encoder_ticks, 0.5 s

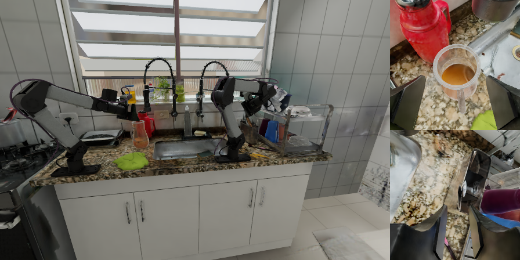R joints -70 63 58 -59 -57 -88, 198 -574 352, 87 8 -49, 30 -86 41, 31. L joints -39 62 39 4 0 0, 283 171 332, 73 -59 -33, -63 -78 0, 87. Camera -793 -54 578, 94 -15 -30, -16 -99 0
1256,2766,2705,1375,1395,1047,31,1602,2758,2487,2097,2047,2049,87

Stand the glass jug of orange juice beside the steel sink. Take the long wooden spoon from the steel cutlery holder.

1306,2784,2656,1502,1428,1107,30,1597,2877,2441,2258,2042,2050,87
